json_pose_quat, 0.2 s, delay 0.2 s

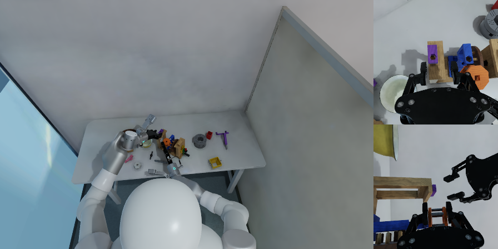R 601 62 124, 91 37 18, -23 9 97, 30. L 657 96 175, 64 -44 -63, -54 -84 4, 37. Camera -57 -51 1142, 63 -3 -78, -3 -100 1
{"right": {"position": [0.601, 0.062, 0.124], "rotation": [0.483, 0.309, 0.560, 0.598], "gripper": 0.030}, "left": {"position": [0.657, 0.096, 0.175], "rotation": [0.139, 0.867, -0.248, 0.409], "gripper": 0.037}}

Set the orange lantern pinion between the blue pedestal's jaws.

{"right": {"position": [0.624, 0.082, 0.104], "rotation": [0.495, 0.482, 0.504, 0.519], "gripper": 0.000}, "left": {"position": [0.667, 0.100, 0.171], "rotation": [0.115, 0.873, -0.246, 0.406], "gripper": 0.036}}
